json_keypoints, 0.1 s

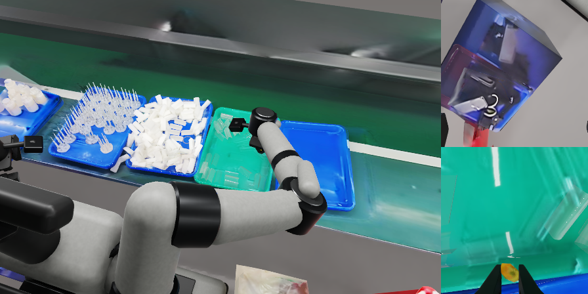R 498 -255 82, 1 0 -100, 99 -11 1, 11. L 176 371 187, 0 -1 -100, -82 -57 0, 89. Camera -69 -275 932, 53 15 -83, 27 -96 0
{"right": {"points": [496.7, -254.2, 202.3, 482.5, -252.9, 82.1, 513.3, -256.3, 82.4]}, "left": {"points": [175.5, 371.6, 307.4, 130.9, 339.7, 187.5, 220.5, 401.8, 187.3]}}

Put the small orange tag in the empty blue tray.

{"right": {"points": [484.5, -287.3, 205.6, 474.6, -286.3, 85.5, 494.7, -288.5, 85.6]}, "left": {"points": [175.4, 371.5, 307.5, 130.8, 339.6, 187.7, 220.3, 401.8, 187.3]}}
